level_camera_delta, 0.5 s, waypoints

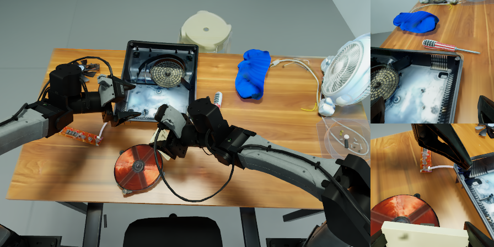R -52 667 294, -83 50 22, 30 7 95, 63. L -126 647 395, 89 35 29, 25 18 -95, 84. Camera 818, 3 89 45, 100 -4 0

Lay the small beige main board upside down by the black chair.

R535557484487499443460 L430550524497493554501
